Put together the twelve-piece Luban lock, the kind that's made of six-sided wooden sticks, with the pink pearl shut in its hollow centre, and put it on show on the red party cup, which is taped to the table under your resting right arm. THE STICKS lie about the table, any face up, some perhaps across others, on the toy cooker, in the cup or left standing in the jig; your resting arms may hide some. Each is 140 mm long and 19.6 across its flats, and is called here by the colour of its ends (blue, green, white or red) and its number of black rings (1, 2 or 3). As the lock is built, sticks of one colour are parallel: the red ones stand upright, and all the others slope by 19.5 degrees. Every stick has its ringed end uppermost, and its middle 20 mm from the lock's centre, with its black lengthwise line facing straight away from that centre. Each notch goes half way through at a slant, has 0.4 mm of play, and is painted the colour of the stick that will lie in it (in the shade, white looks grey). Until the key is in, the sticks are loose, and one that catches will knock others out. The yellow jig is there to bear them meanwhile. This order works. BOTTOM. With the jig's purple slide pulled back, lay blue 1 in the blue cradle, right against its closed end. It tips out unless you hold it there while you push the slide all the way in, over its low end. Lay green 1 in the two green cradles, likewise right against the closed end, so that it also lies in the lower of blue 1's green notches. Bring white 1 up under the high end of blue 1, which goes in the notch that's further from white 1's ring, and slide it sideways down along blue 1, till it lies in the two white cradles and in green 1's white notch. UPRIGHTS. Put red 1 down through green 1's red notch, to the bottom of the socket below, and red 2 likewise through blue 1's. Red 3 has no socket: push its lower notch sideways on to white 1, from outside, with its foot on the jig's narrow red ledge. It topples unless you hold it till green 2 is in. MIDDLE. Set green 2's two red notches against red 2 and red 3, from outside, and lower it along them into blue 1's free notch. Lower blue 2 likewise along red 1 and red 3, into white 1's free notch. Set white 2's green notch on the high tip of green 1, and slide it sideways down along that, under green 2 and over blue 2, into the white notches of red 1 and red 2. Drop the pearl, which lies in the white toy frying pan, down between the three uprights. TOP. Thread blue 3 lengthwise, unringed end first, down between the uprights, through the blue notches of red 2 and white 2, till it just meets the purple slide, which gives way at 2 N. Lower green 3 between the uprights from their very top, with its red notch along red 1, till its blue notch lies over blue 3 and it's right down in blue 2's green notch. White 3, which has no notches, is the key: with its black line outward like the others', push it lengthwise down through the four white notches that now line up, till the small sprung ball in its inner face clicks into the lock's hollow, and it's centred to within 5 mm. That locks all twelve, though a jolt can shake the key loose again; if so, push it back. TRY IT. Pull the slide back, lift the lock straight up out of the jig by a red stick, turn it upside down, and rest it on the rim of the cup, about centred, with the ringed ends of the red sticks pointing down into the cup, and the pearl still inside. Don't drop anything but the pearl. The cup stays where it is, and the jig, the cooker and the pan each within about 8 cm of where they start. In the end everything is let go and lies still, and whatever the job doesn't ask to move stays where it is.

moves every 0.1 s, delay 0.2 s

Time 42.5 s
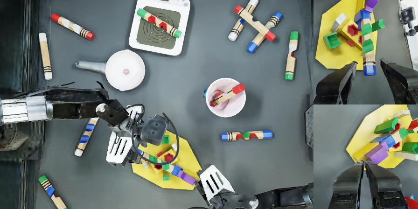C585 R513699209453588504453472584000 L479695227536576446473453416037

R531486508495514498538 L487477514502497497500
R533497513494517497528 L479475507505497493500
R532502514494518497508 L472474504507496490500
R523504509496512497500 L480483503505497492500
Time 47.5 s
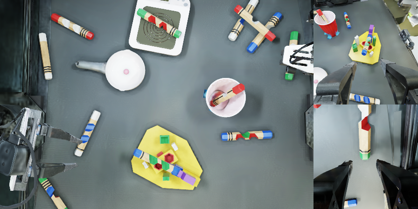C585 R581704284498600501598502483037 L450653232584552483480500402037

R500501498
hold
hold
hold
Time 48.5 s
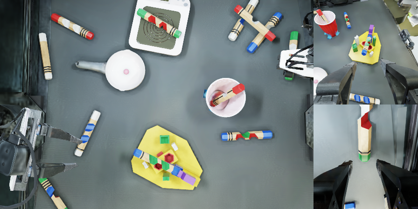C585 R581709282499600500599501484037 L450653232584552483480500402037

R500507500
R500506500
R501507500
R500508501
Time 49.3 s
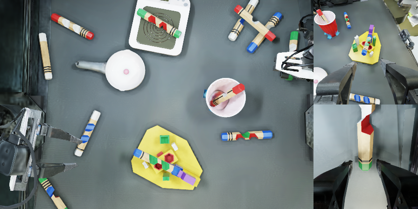C585 R581715283499600500599501484037 L450653232584552483480500402037

hold
hold
hold
R500500500500500500462
R501499500500500500463
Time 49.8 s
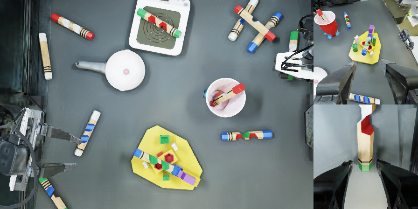C585 R581715282498600500599502484037 L450653232584552483480500402037

R501500500500500500477
R500500500500500500479
R501500500500500500479
R500499500500500500479
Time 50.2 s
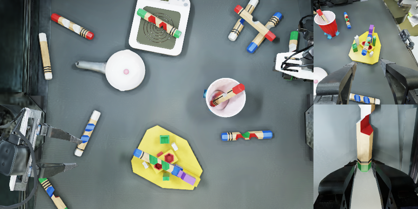C585 R581715282499600500599501484021 L450653232584552483480500402037

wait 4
R497497502501500501490
R494495503502500502490
R493484503
R493473502
R489464498503498503490
R484460493504496504490
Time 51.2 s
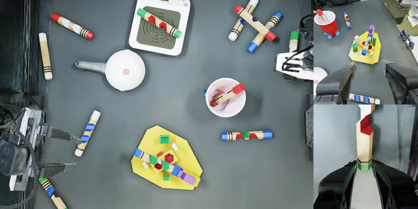C585 R581713282498600500599502485021 L450653232584552483480500402037

R478461484504493506490
R474464477504491507490
R480476485503493505490
R488487495502497503490
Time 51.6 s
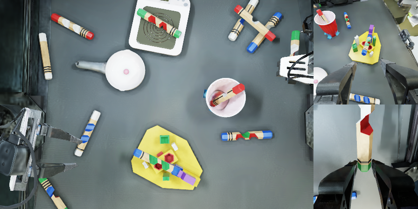C585 R577701277494600503599506491021 L450653232584552483480500402037

R493493503
R495495504
R495495504
R494495504
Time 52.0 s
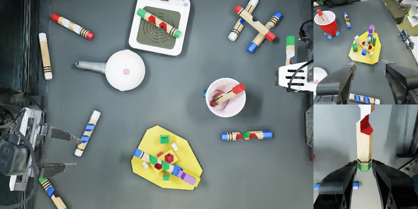C585 R574697273492600504600508496021 L450653232584552483480500402037

R496497503
R497498502
hold
hold
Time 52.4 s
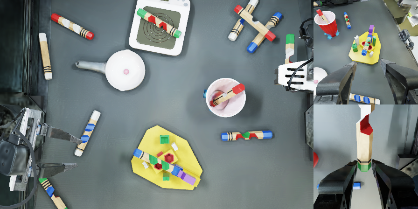C585 R573696274491599505599509495021 L450653232584552483480500402037

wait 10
R490494491500496503490
R479487481501493506490
R472483474502491508490
R481487480501493505490
R481487481500494505490
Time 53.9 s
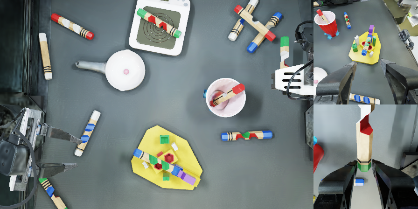C585 R569694271487599505599513500021 L450653232584552483480500402037

R478485479499495505490
R474483474498493505490
R481488480498495504490
R481488482498496504490
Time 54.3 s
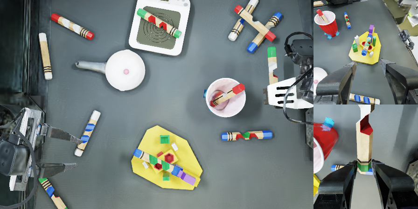C585 R561689263480598504598519508021 L450653232584552483480500402037

R478486479497497503490
R473484474497495504490
R481488480498496502490
R480488482498498503490
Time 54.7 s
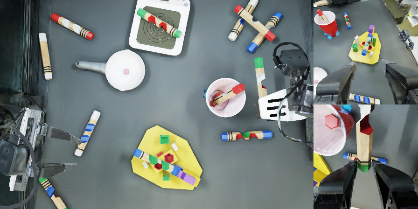C585 R553684255475597500596524512021 L450653232584552483480500402037

R476486481497499503490
R471484477496498504490
R478487483497498503490
R478489482496499503490
